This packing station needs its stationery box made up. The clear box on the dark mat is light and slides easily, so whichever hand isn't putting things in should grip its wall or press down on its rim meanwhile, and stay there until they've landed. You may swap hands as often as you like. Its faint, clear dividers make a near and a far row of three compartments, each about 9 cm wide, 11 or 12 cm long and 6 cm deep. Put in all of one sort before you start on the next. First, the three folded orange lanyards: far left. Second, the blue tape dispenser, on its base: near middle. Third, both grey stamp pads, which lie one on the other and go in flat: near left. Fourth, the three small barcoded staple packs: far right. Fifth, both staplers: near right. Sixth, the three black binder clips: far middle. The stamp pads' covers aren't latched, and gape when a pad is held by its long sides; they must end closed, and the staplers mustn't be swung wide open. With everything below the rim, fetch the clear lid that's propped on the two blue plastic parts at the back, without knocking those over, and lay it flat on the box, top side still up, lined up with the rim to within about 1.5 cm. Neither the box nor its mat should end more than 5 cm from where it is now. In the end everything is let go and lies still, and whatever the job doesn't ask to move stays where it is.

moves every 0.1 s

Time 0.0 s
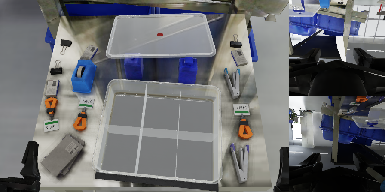C561 R574634293500504600400507500075 L428633297507500600400503507076

R499499502497499501500 L503502501498502499500
R497498503494499501500 L507504501495504498500
R490485510485495503492 L519511502486510495488
R483466517478492505492 L531518503476516492488
R479441527477494506489 L538519501469518491484
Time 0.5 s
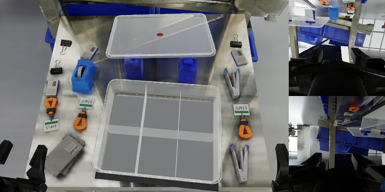C561 R571633296494526596400503493066 L434639297519519596402508517062

R479430535477497505493 L541519498465517492489
R479453545474502502490 L538518496464513496485
R480479552471507498493 L536517495464509500490
R484516550468510495490 L528515494470506503486
R492515532479507496493 L520505500482499507490
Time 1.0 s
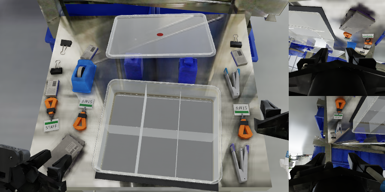C561 R562628314495565575400497496050 L448649294534561571406521527038

R492529527478506496500 L517502504485495511495
R493541522476506497494 L522496510490491513492
R493555521471506497495 L527493513494489516492
R498554512473506498500 L530491513501489515500
R501546506477505498500 L531489513507489514500
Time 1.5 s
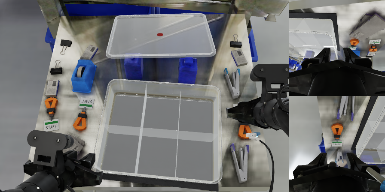C561 R558654321500590543400499503043 L462650295519575563402510518028

R503523503486504499500 L520489512509491510500
R504505502494502499500 L509488511510492508500
R505491502 L496488510508494507500
R505486502 L489487510508495506500
R505485502 L486487509507496506500
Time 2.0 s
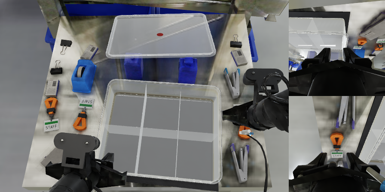C561 R558661321501594534400499505043 L470650295515575565401506515028

R505485502 L486487509507496506500
R505484502 L485488509507496506500
R504487501 L485488509507496506500
R503490500 L486489508506496506500
R502494500 L489492506504496504500
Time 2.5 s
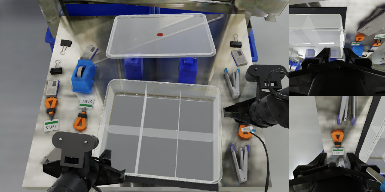C561 R559658321501594534400500506043 L468649297511572569401502514028

R501496500 L491495504502497503500
R501498500 L494497502
L497498501
L498499501
hold
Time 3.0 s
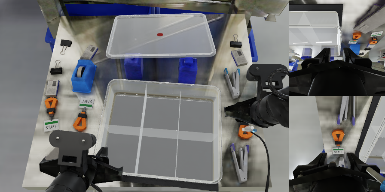C561 R559657321502594535400500506043 L467648297509571570401500512028

hold
hold
R498506506 L499503500
R496511511 L499505500
R496525511 L497513501500499500500
R496537508 L495520502
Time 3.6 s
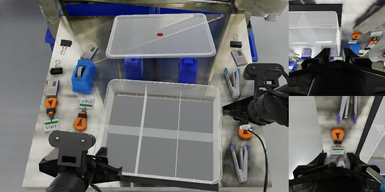C561 R558661324502594535400500505043 L466649298508571570401500511028

R498540504 L496527502
R499539500 L498531502
R499527499 L499529501
R499518499 L500525500
R499511498 L499518499
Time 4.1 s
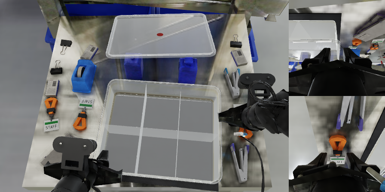C561 R558671325502593536400501505043 L466657299509570571401501512028

R499508497 L498512499
R499507496 L497509499
R500507496 L497508499
R500507496 L496508499
R499507496 L496508498499498502500
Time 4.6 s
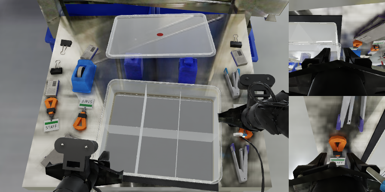C561 R558672325502593536400500505043 L466658299510570571401501512028

R499505497 L497506499499498502483
R499503498 L498504499499499501483
R499501499500499500466 L498501500500500501480
R499501500500499500466 L499501499500500500487
R499500500500499500480
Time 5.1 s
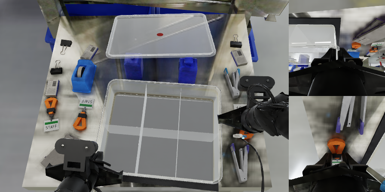C561 R558673324502594535400500505020 L465659298508571570401500511003

R500500500500500500490
R500500500500500500490
R500500500500500500490
R500491500
R500483500
R499461499
R498440500
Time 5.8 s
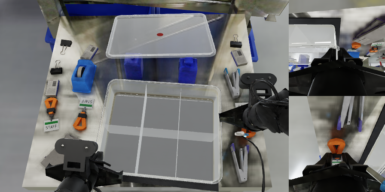C561 R559667324503594534400501505020 L465659298508571570401500511003

R479432501502501502490
R461434500502501504490
R439454500503502505490
R427472500503503506490
R421487501503504506490
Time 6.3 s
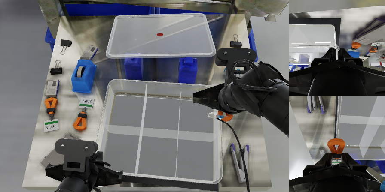C561 R537648326498593538400496505020 L465659298508571570401500511003

R421494503503504505490
R421494505504504505490
R421492506505504505490
R422489506506504505490
R423488505506504505490
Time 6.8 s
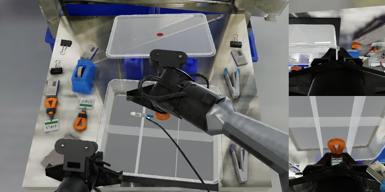C561 R502650329494591541401489508020 L465659298508571570401500511003

R431486505506504505490
R439484505506503505490
R462483505505503503490
R482481505505502502490
R498479505504502501490
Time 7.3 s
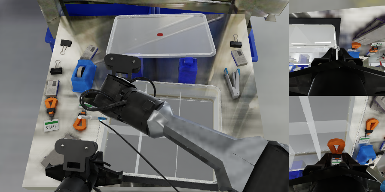C561 R480653330491590543401486510020 L465659298508571570401500511003

R503478505504502501490
R504477505505501501490
R504477504505501501490
R504478504505501501490
R504478504504501502490
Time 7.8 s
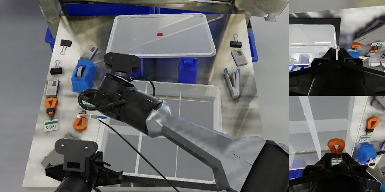C561 R481652330493589544401487511020 L465659298508571570401500511003

R504480504504501502490
R502483502503500502490
R501489501
R501495501
hold
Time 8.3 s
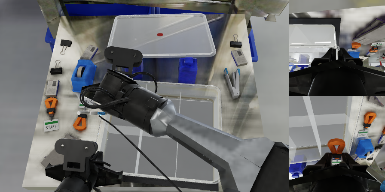C561 R481647331491588547402485510020 L465659298508571570401500511003

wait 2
R500506500499500499490
R500511500498500498490
R499526500495500495490
R500540500493500492490
R500551499492500491490
R501553499491500491490
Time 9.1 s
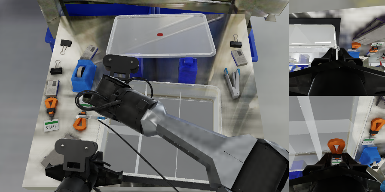C561 R481658331497591542401492511020 L465659298508571570401500511003

R501545499492500493490
R502537499494500494490
R503524500495500496490
R503515500496500497490
R503509500497501498490
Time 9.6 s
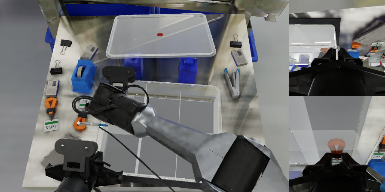C561 R480668331502593538401498510020 L465659298508571570401500511003

R504507499497501498490
R504507499497501498490
R505507499497501498490
R505507499497501498490
R505507498497501498490
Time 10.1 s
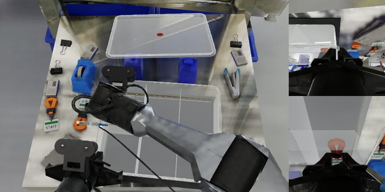C561 R480668331502593537401498510020 L465659298508571570401500511003

R504506499
R502504499
hold
hold
hold
hold
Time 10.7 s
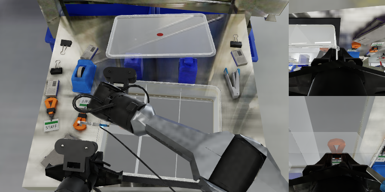C561 R481669330504594535401500511020 L465659298508571570401500511003

R500491500502500503514
R500482500505500506507
R500462500507500508500
R500444501508500509500
R499451502507500508500
